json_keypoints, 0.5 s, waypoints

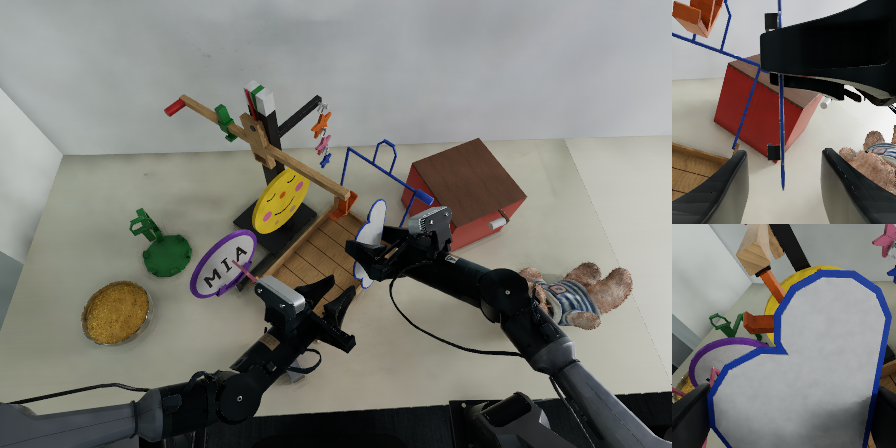R 281 -83 316, 60 71 -36, 51 -69 -51, 82. L 206 -26 298, 68 -70 -21, -61 -71 36, 36. Camera -3 4 895, 48 -5 -88, -7 -100 2
{"right": {"points": [208.3, -168.5, 359.4, 254.6, -48.0, 341.9, 306.8, -118.3, 290.4]}, "left": {"points": [123.9, 57.9, 323.9, 188.9, -45.6, 308.4, 223.0, -6.1, 288.3]}}

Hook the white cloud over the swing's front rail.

{"right": {"points": [208.3, -168.5, 359.5, 258.7, -53.4, 338.1, 302.8, -112.9, 294.5]}, "left": {"points": [159.2, 21.7, 311.6, 225.2, -81.2, 296.0, 258.9, -41.2, 275.8]}}
